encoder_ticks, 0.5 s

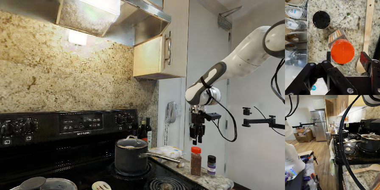R joints -15 13 -28 -115 8 127 -26, 437 -390 182, -1 1 -100, 35 94 0, 60. Camera 342 505 439, 46 -89 1, -89 -46 4
1879,2199,1727,736,2142,3489,1748,60

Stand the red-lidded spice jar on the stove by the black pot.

1867,2252,1740,720,2181,3557,1716,83
